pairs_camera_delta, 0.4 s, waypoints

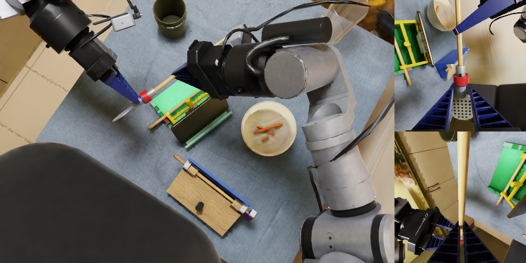R -40 -116 708, -68 -15 72, 51 62 60, 7. L -125 -68 709, 69 64 34, 17 31 -94, 30. Camera 904, 0 -17 -99

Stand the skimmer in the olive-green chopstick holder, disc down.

R: position x=+0 y=+0 z=+0 grip=-7 | L: position x=-13 y=-14 z=-6 rotation rx=+0.3 ry=-0.1 rz=-0.2 grip=+1
